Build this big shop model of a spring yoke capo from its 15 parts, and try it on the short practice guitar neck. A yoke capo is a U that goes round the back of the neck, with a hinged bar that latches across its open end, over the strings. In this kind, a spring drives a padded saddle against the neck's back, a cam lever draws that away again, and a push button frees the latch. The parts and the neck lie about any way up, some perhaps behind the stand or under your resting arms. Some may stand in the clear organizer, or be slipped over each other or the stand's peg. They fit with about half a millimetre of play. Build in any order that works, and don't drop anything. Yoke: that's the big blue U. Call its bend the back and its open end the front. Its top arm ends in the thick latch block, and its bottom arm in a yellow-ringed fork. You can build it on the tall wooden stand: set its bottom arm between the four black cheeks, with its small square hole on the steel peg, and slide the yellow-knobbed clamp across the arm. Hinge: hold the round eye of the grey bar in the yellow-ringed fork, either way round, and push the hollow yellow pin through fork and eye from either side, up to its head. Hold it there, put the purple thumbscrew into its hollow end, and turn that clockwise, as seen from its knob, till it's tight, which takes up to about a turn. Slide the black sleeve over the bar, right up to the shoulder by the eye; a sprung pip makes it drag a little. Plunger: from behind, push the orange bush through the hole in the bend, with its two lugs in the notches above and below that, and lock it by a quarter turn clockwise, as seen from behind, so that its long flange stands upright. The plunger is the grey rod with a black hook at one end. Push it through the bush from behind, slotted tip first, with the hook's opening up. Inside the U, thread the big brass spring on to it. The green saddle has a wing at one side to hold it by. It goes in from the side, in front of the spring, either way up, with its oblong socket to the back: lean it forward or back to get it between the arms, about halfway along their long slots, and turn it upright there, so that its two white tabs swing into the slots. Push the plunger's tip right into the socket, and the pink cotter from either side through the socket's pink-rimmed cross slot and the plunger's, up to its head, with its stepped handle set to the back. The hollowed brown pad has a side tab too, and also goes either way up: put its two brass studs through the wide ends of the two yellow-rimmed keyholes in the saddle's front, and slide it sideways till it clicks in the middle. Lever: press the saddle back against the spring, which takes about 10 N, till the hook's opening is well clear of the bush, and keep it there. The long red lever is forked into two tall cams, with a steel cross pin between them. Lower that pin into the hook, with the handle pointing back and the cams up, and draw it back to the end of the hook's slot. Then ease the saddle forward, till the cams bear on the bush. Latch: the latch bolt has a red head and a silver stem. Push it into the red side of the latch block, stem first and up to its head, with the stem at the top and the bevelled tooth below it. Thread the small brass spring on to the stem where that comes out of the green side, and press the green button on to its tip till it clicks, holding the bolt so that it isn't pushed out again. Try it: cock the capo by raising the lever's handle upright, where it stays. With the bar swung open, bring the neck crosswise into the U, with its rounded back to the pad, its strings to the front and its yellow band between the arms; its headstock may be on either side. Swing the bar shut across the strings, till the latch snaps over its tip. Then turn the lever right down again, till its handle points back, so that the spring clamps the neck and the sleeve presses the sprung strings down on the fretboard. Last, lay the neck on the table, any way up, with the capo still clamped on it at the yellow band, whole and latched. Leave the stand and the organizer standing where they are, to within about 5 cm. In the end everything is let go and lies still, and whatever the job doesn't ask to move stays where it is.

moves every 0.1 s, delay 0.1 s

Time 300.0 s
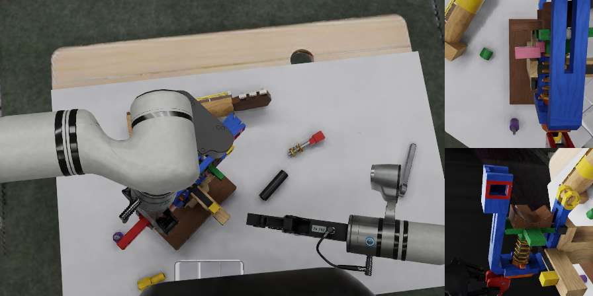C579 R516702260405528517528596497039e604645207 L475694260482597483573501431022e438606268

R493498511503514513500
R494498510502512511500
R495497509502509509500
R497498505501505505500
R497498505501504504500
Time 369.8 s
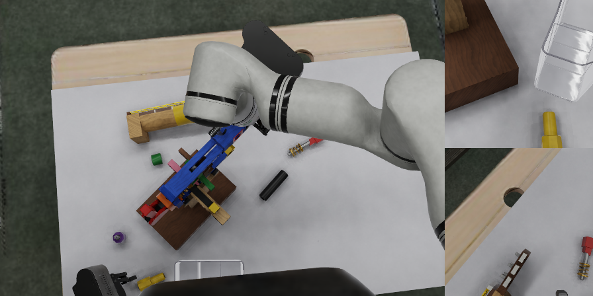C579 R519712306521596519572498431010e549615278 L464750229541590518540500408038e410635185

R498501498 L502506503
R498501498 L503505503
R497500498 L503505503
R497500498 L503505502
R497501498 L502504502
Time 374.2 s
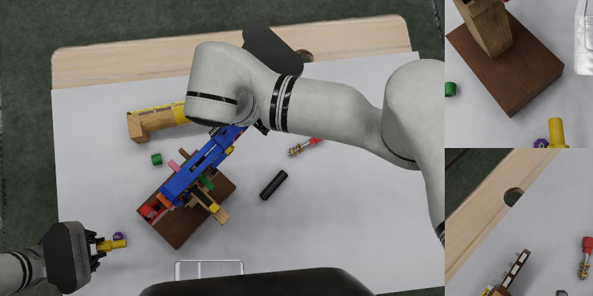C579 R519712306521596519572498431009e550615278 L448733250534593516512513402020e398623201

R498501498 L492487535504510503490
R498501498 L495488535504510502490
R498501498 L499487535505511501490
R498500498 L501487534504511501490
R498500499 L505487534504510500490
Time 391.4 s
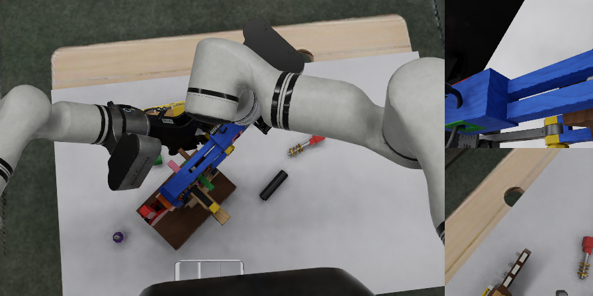C579 R519711306520596518572498431010e550615278 L499714298574566509449565443020e425638243

R501500500500500500510 L502499497
R505500499 L502499497
R505500500 L502499497
R506500501 L502499497
R506500501 L502499497
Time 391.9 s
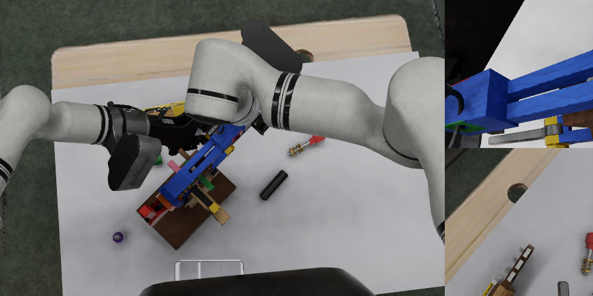C579 R517711306519597518573499431021e550614279 L499714298574566509449565443020e425638243

R511494506 L502499497
R516487511 L502499497
R519484516 L502499497
R518484515 L502499497
R513491508 L502499497
R507497503 L502499497
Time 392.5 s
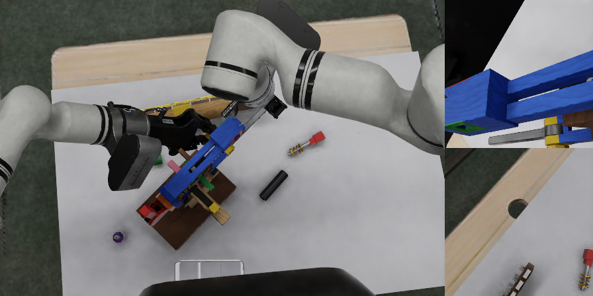C579 R522705312519596519573499431021e555611281 L499714298574566509449565443020e425638243

R504500499 L502499498
R504500500 L502499498
R505500500 L502499497
R505500500 L502499497
R504500500 L502499498
R504500499 L502499498
R504500499 L501499497
R504500500 L501499498
R504501500 L502499498
R504501500 L502500497
R504500499 L501500497
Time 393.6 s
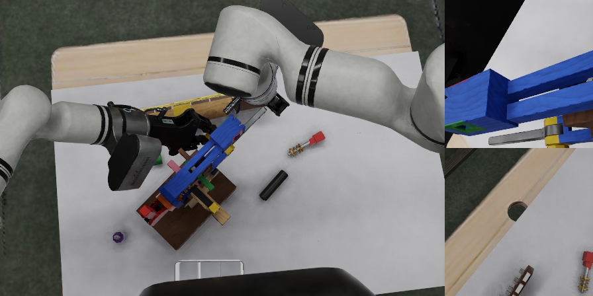C579 R523705312519596518573499431021e555610281 L499714298574566509449565443020e425638243

R504500500 L502499498
R504500500 L502499498
R505500500 L501500497
R505500500 L501500497
R505500500 L502499498
R505500500 L502499498
R504501500 L501500497
R503501500 L501500497
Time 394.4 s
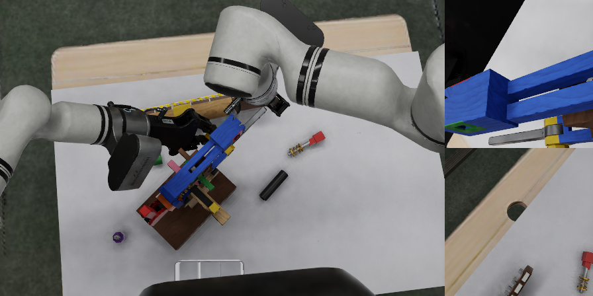C579 R523705312519596518573499431021e555610281 L500714298574566509449565443020e425638243

R502500500 L502499498
L502499498
L501500497
L501500498
L501500499500500500514
L500500500500500500514
L490493500500500500511
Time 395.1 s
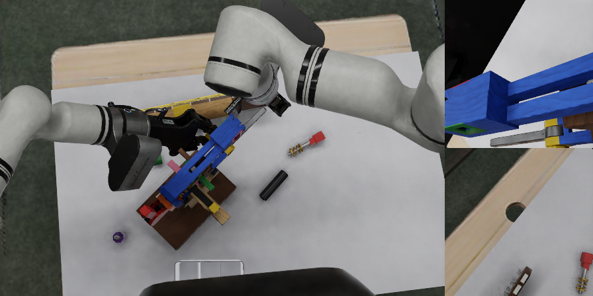C579 R524705312520596518572498431021e555610281 L500714297575566508449565443026e424637243

L479486503
L474479509504500503500
L474475514506501505500
L473474520511504508500
L473474523514506510500
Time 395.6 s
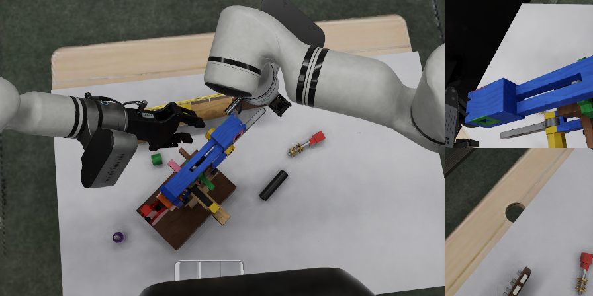C579 R524705312520596518572498431021e555610281 L491704298572568509445565448032e417632242

L475479518515506511500
L475484513516507511500
L474491506515507511500
L474494504515506512500
L476498499515506512500
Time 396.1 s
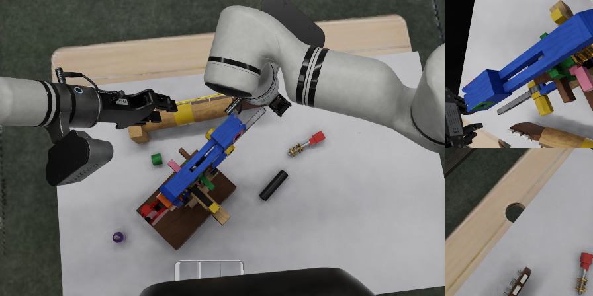C579 R524705312520596518572498431021e555610281 L480695303561577518427563475032e408624239

L477500496516507511500e486499476
L477505491515507511500e487503471
L477507490515506510500
L478511485515506510500
L478514481515506511500
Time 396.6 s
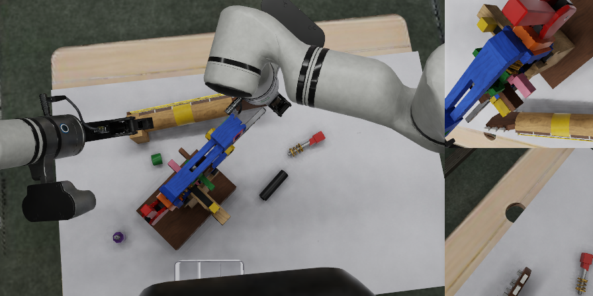C579 R524705312520596518572498431021e555610281 L470697297549581532414551502032e401623226

L481517478514507510500
L482518478513506509500
L487513484509503507500
L490513483509503506500
L491515481511505506500
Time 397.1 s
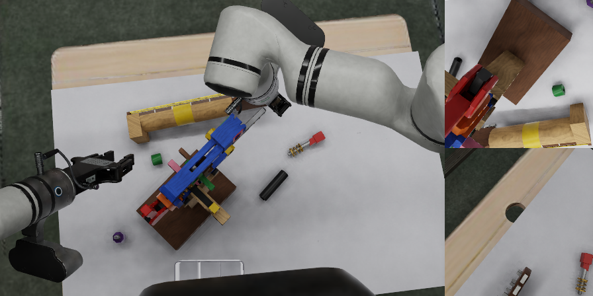C579 R524705312520596518572498431021e555610281 L462705285540581544408534522032e399625206

L488520476509504506500e504499464
L490518478509504506500
L490519476510504506500
L491521475509504505500
L494513484505502503500e504496485
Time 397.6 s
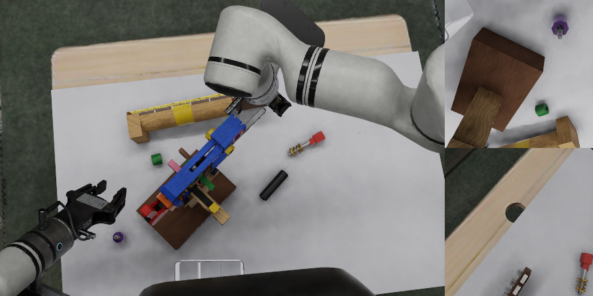C579 R524705312520596518573498431021e555610281 L457715272535577553408518535032e403626188

L495512486505502503500
L494516482508504505500
L494521474507503505500
L498513484506502503500
L498510488504501502500
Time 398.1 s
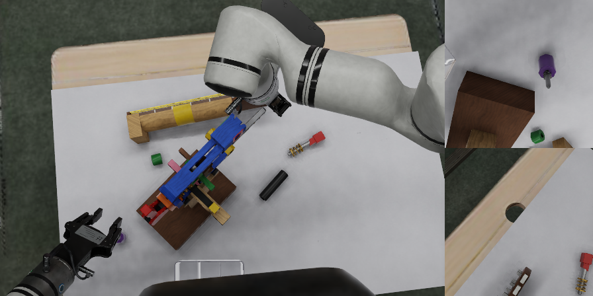C579 R524705312520596518573498431021e555610281 L454724261532574559409508541032e408627178

L499509489504502501500
L499510488503502501500
L499507492503501501500
L500505494503501501500
L500504495503501501500
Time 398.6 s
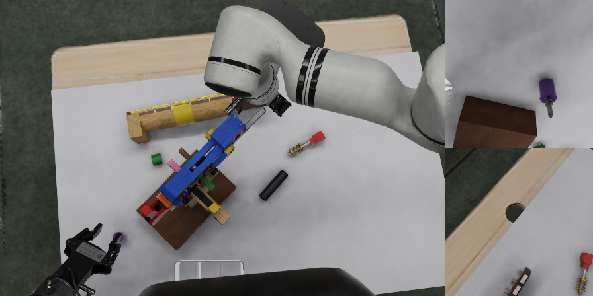C579 R524705312520596518573498431021e555610281 L453730255532572561410504543032e412628173

L500503497
L500502497502501501500
L500502497
L500502497
L500502497502501501500
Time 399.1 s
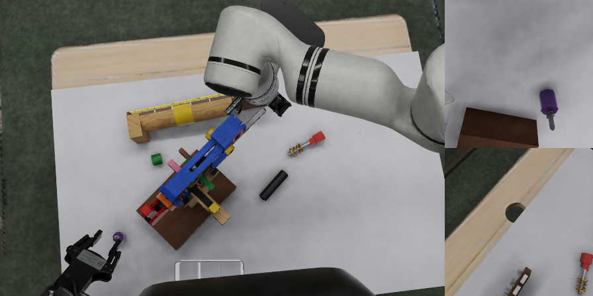C579 R524705312520596518573498431021e555610281 L453732252531572562410501544032e414629172

hold
hold
L500498502
L500498502
hold
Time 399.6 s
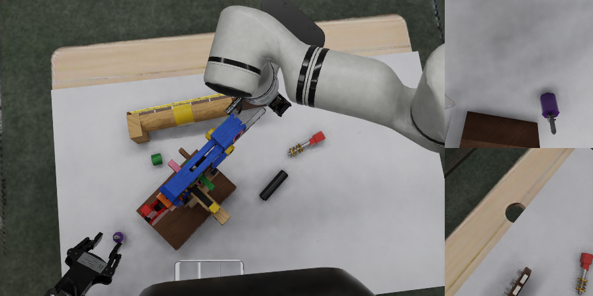C579 R524705312520596518573498431021e555610281 L453733252531571563410500544032e416630171

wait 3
L500510500501493500507
L500521498500486500507
L504525495499482498500
L502524497500482499500
L502514498500490499500
